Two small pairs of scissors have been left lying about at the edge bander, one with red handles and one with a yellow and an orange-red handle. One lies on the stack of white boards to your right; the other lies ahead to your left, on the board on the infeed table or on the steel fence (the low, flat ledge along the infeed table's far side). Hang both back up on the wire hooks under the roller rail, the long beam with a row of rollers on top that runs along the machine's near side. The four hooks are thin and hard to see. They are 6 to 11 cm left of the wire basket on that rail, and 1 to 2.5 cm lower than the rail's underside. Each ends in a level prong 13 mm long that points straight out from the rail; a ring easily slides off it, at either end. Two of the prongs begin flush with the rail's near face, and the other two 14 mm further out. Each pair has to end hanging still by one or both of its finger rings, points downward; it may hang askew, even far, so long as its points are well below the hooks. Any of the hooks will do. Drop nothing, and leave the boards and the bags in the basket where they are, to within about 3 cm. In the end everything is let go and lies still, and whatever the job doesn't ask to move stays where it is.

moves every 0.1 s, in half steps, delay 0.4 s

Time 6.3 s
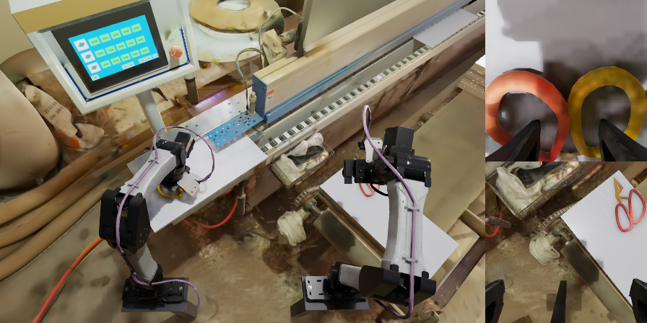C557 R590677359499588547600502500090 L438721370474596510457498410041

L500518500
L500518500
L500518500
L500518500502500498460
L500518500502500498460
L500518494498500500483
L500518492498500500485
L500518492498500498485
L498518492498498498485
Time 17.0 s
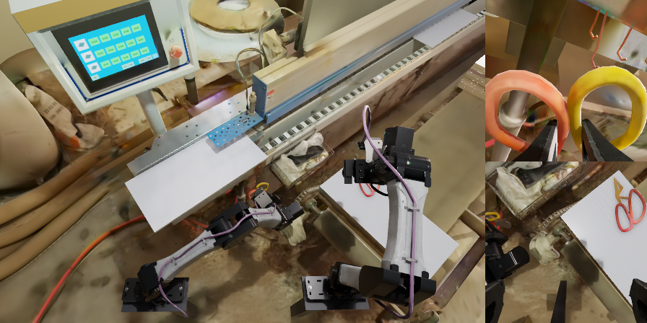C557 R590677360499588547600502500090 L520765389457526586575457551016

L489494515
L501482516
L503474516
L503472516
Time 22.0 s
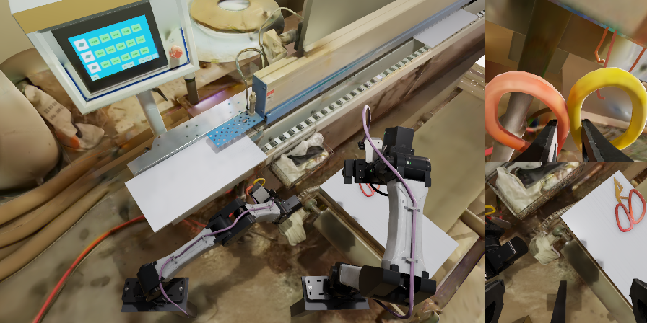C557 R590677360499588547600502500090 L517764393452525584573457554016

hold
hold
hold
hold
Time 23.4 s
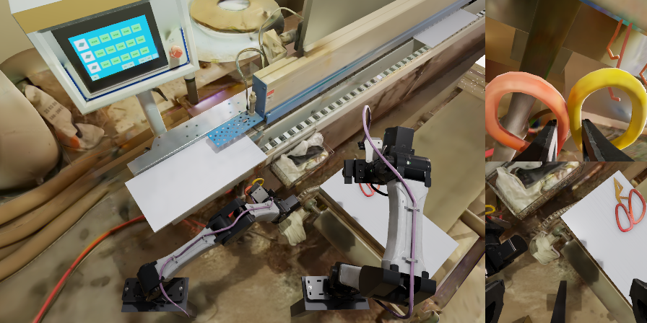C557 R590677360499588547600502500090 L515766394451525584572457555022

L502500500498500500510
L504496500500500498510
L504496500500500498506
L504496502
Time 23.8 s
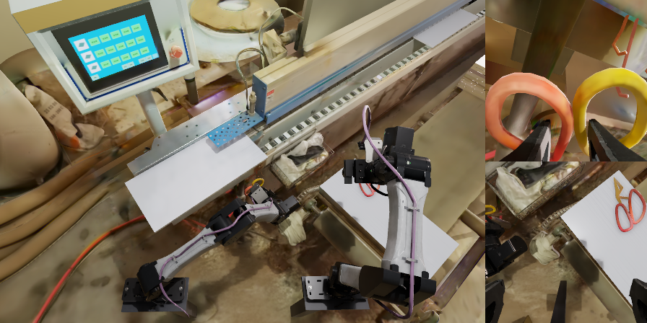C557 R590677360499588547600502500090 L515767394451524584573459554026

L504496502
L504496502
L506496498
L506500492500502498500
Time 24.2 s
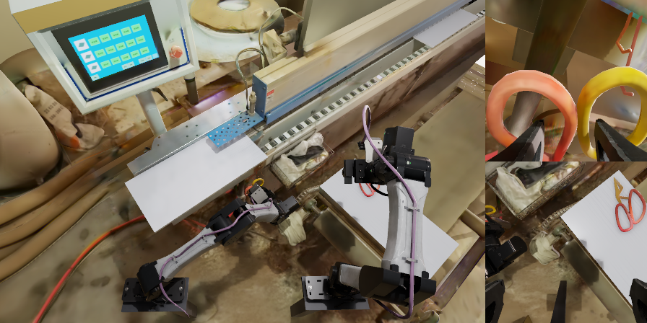C557 R590677360499588547600502500090 L515768394451524584573459555035

R515524511496498498494 L511500485500504498500
R531546522490494499494 L511500481
R544568533486492499500 L515498477500506498500
R550576541484490499493 L522496467500508498500
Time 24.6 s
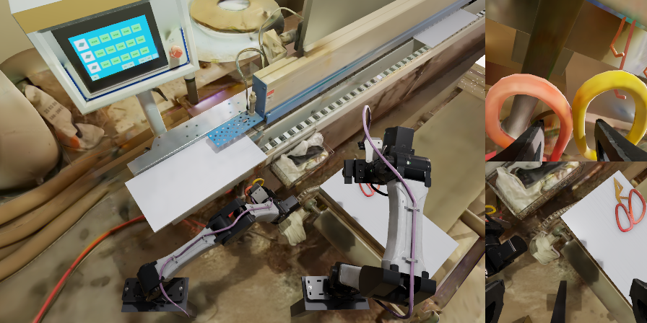C557 R590677360499588547600502500090 L515767394451524584573459555035

R547576543486486497493 L526492460498510498500
R544570541490484497500 L534482458500512496500
R546570541490484497493 L528452456496514496500
R548570539488486499493 L520426457490514497500
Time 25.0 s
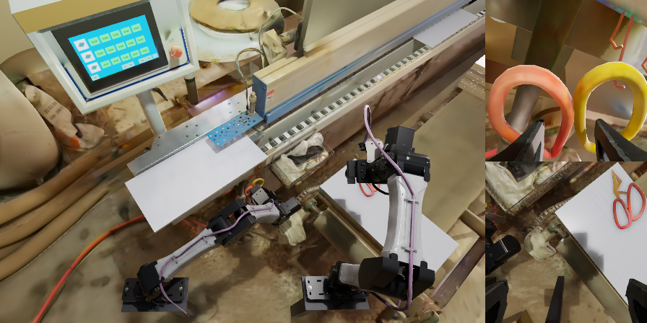C557 R595684362499591542600501500083 L516768392452524584574459554035

R548572541488486499500 L514408461486516495500
R546572539488486499493 L514400463484516495500
R546568539488486497493 L508408459482516497500
R548566539490486497500 L506420458478518501500
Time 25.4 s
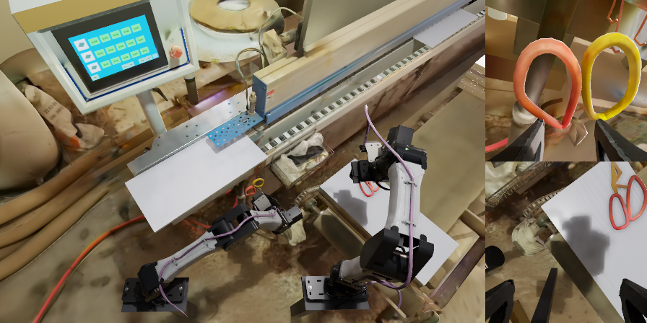C557 R603695368498594534600500505073 L518767385457526586578463550035

R554564541490486497493 L489432455476518505500
R558564541490488495493 L473434457476518507500
R558564539488488495500 L464434460476518507500
R554566537486488495493 L460432466478518505500
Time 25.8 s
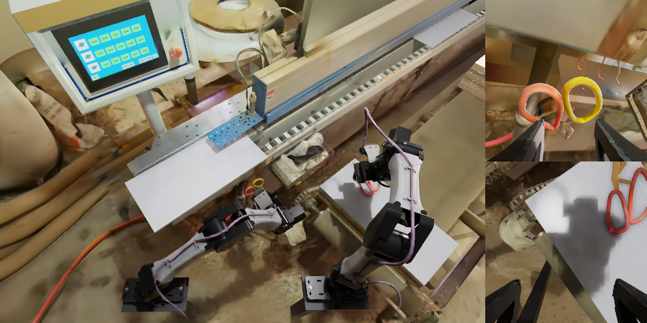C557 R609708373496597525599501510066 L520751379463532587580464547035

R554566535486488495493 L458434468480518503500
R556568533484488495500 L458436470480516503500
R556570529484488495493 L458438470480516503500
R556572527482488497493 L454440473480516503500
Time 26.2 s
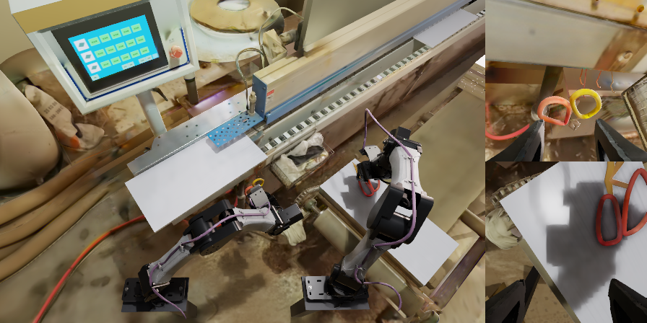C557 R617719380496598518599501515058 L515740373469540586585471545035

R553574523480488497500 L446442471480516505500
R551574523480488497493 L442444471480516507500
R549576515478488499493 L444444471478518507500
R547576511476490499500 L444446469478518507500
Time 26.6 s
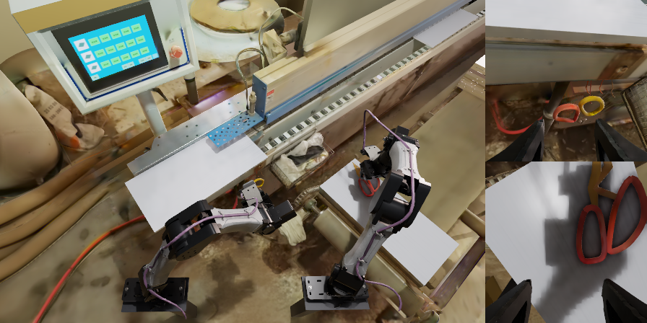C557 R625730387498599512598500520048 L509728368475547584588475540035

R532554496480492501500 L442448467479518509500
R515532483482494503500 L442448465479518509500
R498514472486496505500 L442454465477518511500
R499504478490498505500 L442454465477518511500
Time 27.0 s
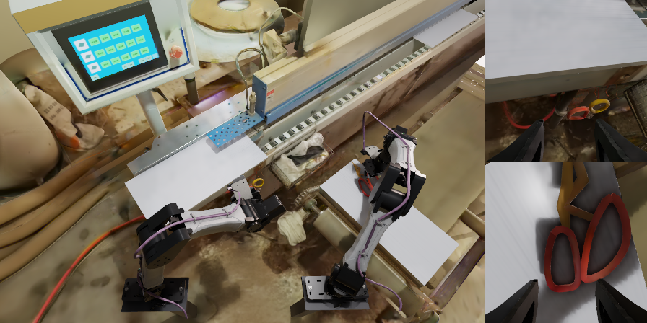C557 R634741395500600507597498525040 L501717365480554582591479536035

R499508480490498505500 L440456465477518511500
R499508480490498505500 L446456467479516509500
R499508484492500502500 L462470474482514507500
R499510488494500502500 L473472480484512505500
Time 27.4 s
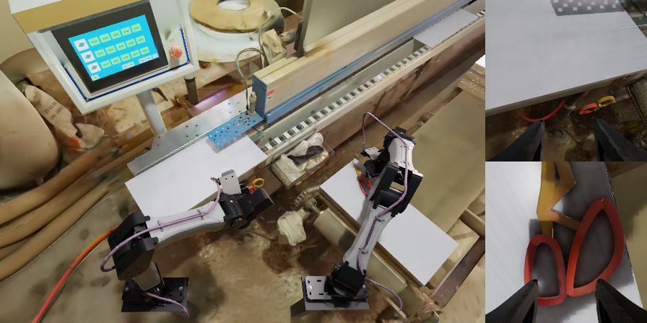C557 R637746396501600503596498528040 L493706360485560579593482532035

R498512492 L479474483488512503500
R498510496 L479470485490512501500
R498506498 L481468485492510498500
L487470489494508498500
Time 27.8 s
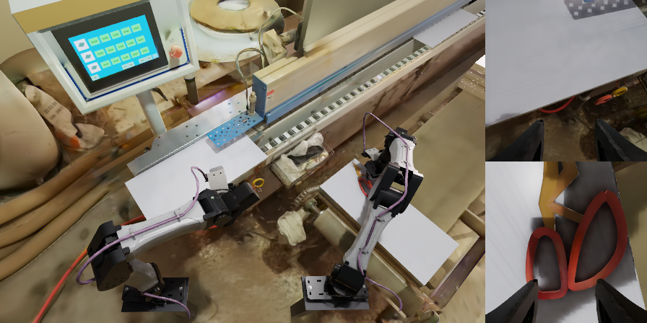C557 R637745394500600500596500528040 L484699356486566574595489528035

L491476490494508498500
L492482492496506498500
L492482492496506498500
L492478494498506496500
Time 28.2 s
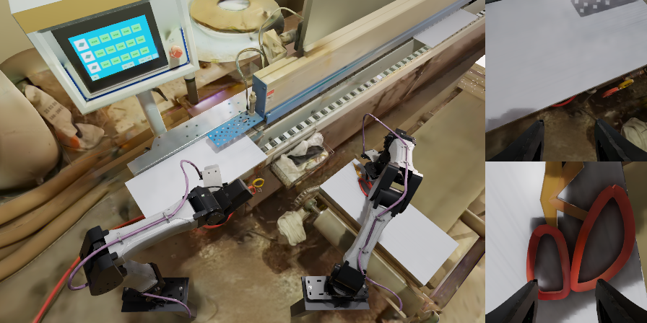C557 R636747394499600498596501528040 L480695354487570571597493525035

L496476496498506496500
L498480498500504494500
L502486498500504494500
L504490500500504494500
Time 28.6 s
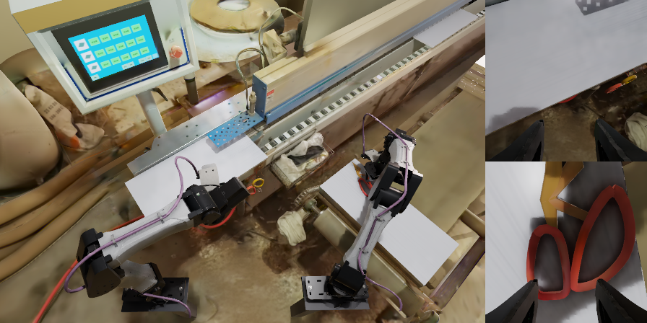C557 R636747394499600498596501528040 L478693353487571569597495523035

L504492500
L504490502
L506490502502502494500
L506492502
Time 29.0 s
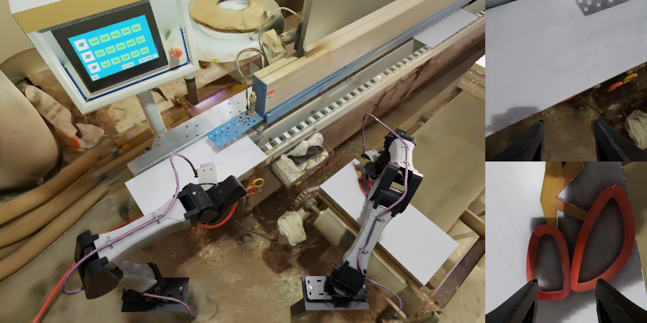C557 R636747394499600498596501528040 L477692352488572568597495522035

L506492502
L506496504
L504496504
L504498504
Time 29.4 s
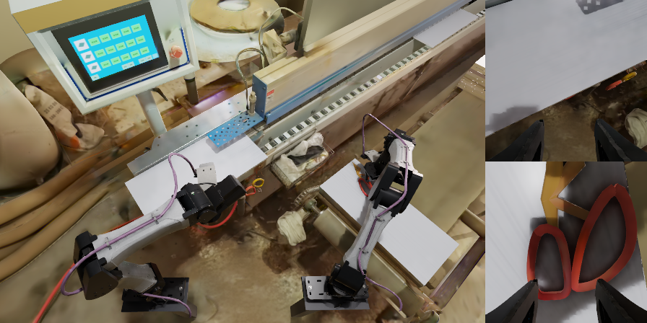C557 R636747393499600498596502528040 L477691352489573568598495522035

hold
hold
hold
hold
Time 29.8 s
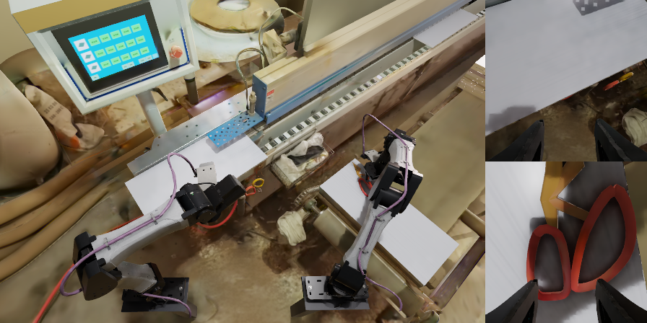C557 R636747394499600498596501528040 L478691352490573568598494521035

R504512498
R508528494500502500500
R508526494
R510526499
R510526503
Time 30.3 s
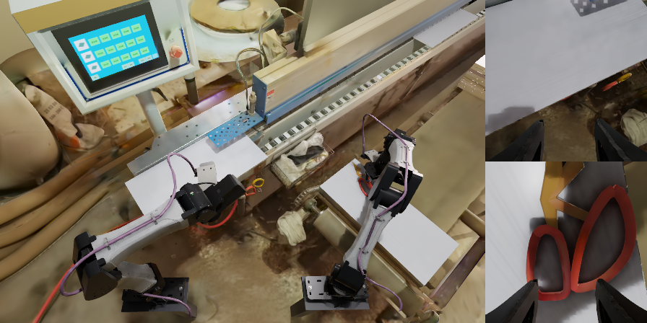C557 R636747394499600498596501528040 L478691352491572568598493521035

R508530504
R506526500
R506526500
R504530498
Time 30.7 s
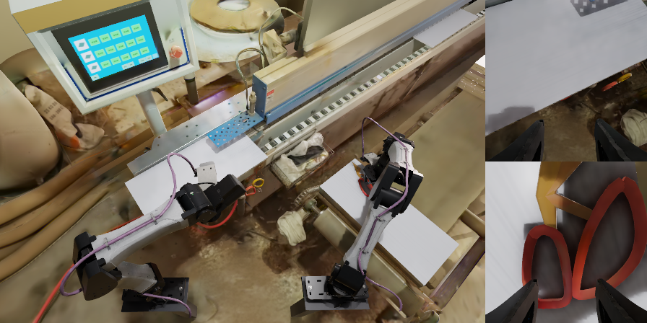C557 R637751392499600498596502528040 L478691352491572568597493521035

R502534498
R502536498
R502538498
R502536496
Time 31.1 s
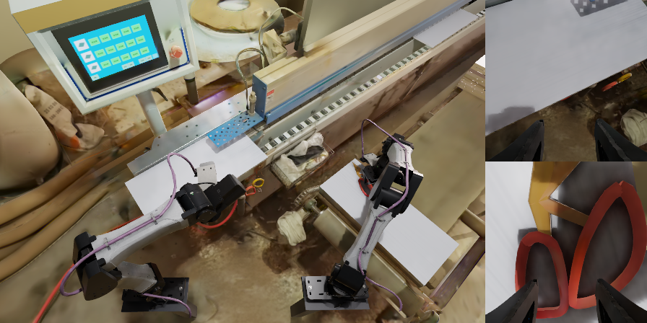C557 R637753393500600499596501527040 L478691352491572568597493521035

R500532494
R500526494
R500524494
R500522494
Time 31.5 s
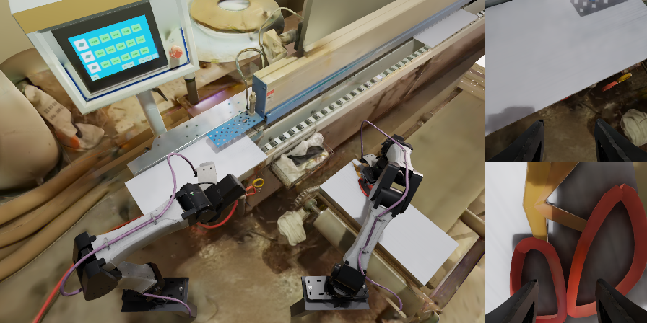C557 R638755393500600500596500527040 L478691352491572568597493521035

R500522494
R500520494
R500512496
R502510496
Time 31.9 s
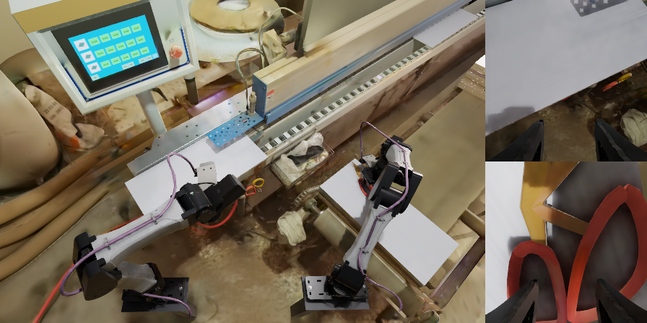C557 R638756393500600500596500527040 L478691352491572568597493521035

R502510496
R500510496
R502508496
R500508496
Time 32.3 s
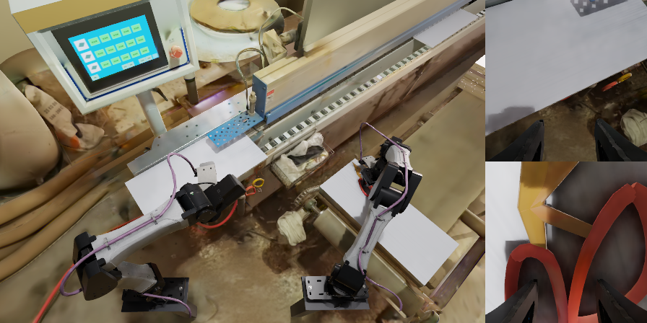C557 R637757393500600499596501527040 L478691352491572568597493521035

R500508496498502500460
R500508496498502500460
R498510496498500500480
R498508496498500500480
R498508496498500500480
R498508496
R498508496
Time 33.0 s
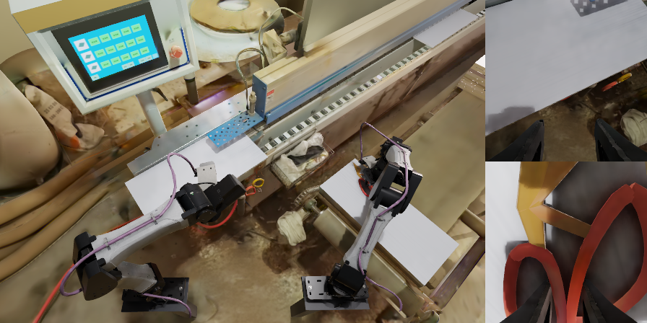C557 R638757393500600500596501527020 L478691352491572568597493521035

R498508496
R498508496
R498508496
R498508496
R498508496
R498508496
R498496496498506500490
R498482496498510500490
R496478494498526500490
R494476492498542500490
R489476491498554500490
R489476489498560500490
R487476489498562500490
R485476489500564500490
R483476489500566500490
R483476491500566500490
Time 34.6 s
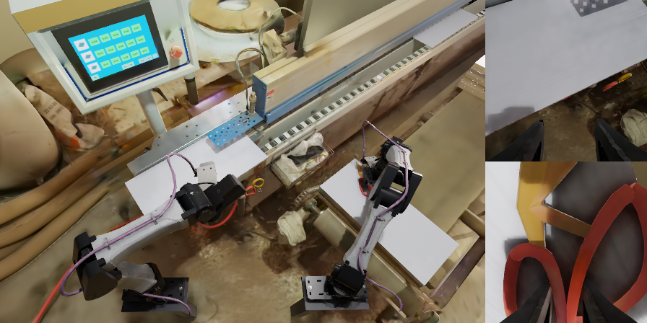C557 R638757393499600499599501511020 L478691352491572568597493521035

R484476493500566498490
R486476493502566498490
R484476493502564498490
R484476495502564498490
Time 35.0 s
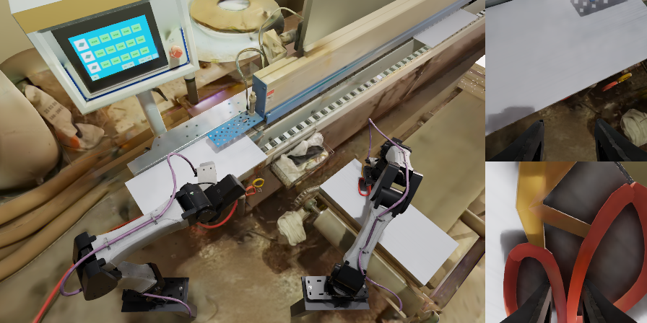C557 R637757391498600498598501483020 L478691352491572568597493521035

R484478497502564498490
R486480497502566496490
R486486497502566496490
R488490497500566496490
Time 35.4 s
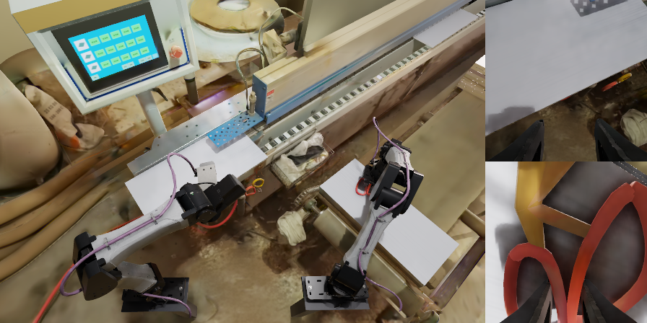C557 R636757390497600499589502455020 L478691352491572568597493521035

R490496497500556496490
R490500499500546496490
R492500498500532496490
R490500499500520496490
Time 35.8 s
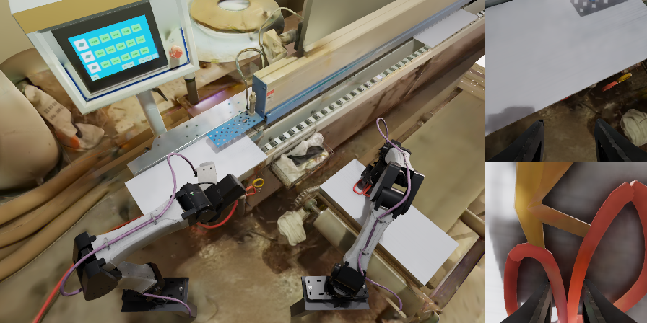C557 R635757389497600499572502431020 L478691352491572568597493521035

R490500497498512496514
R490500497498506496511
R490500497498504498509
R491500490
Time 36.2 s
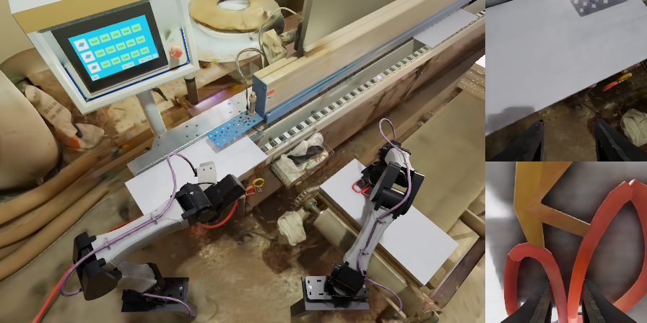C557 R635757389497600500557502418020 L478691352491572568597493521035

R490500493
R489500491
R490500493
R490500493
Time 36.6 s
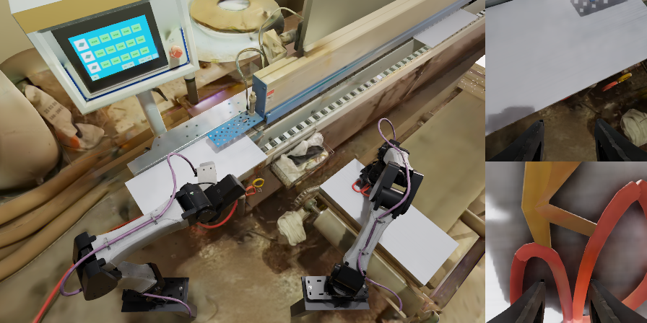C557 R635757389498600501555502416030 L478691352491572568597493521035

R489500491
R489500491
R490500493
R490500493
R489500491
R489500491
R489460491496496498500
R489420491496492498500
R489420489494476496500
R496422496498460492500
R500432500501450490500
R502438502503444488500
R502438504503440488500
R502438504505438488500
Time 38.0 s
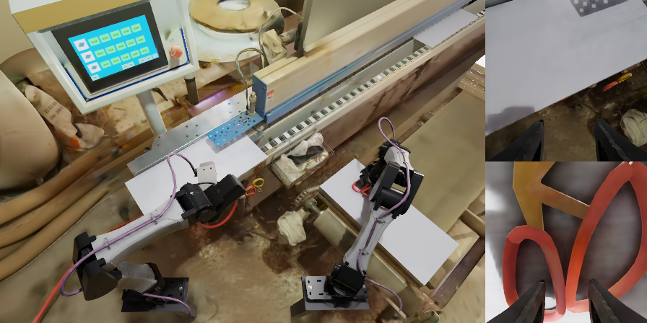C557 R634755387496600496558499419030 L478691352491572568597493521035

R500436506505438488500
R498436506505436488500
R498436508505436486500
R499436510507436486500
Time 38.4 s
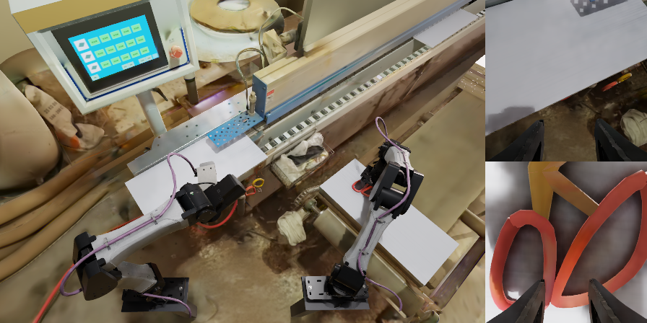C557 R634755385498600493576497435030 L478691352491572568597493521035

R501436512507436486500
R503436516509436487500
R503434518509436485500
R503434518511436485500
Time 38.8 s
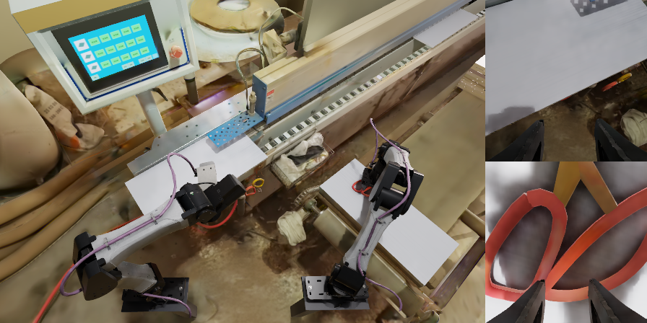C557 R634755383501599490591495459030 L478691352491572568597493521035

R501434518511436485500
R503434518511436487500
R503434520509436487500
R503436520507438488500
